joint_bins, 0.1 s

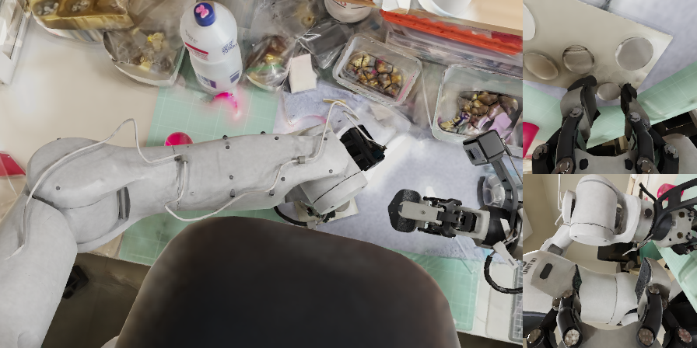R joints -60 -22 38 -95 58 -32 63, 312 -149 238, 1 100 0, 17 0 -98, 75. L joints 28 -88 -2 -72 28 26 -77, 338 -42 23, 0 -1 -100, -70 -71 0, 28. Camera 150 4 1100, 19 4 -98, 20 -98 0

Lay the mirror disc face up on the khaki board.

128 128 128 128 128 128 128 160 128 128 128 129 128 128 128 31
